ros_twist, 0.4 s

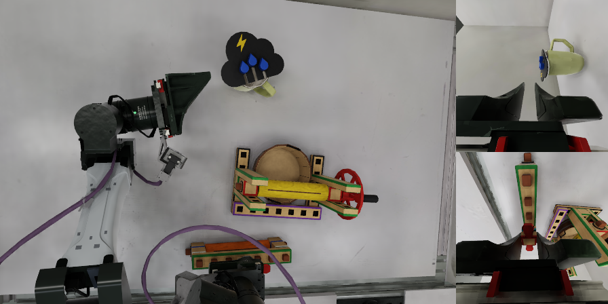R 180 67 122, -1 5 -100, 100 3 -1, 31. L 543 168 166, 21 -98 0, 1 0 -100, 22. Camera 449 208 702, -5 -17 -98, 4 -99 16

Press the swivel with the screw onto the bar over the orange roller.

right_twist: {linear: {x: 0.000, y: 0.007, z: -0.016}, angular: {x: -0.03, y: -0.01, z: 0.00}}
right_gripper: {position: 0.020}
left_twist: {linear: {x: 0.000, y: 0.000, z: 0.000}, angular: {x: 0.00, y: 0.00, z: 0.00}}
left_gripper: {position: 0.022}
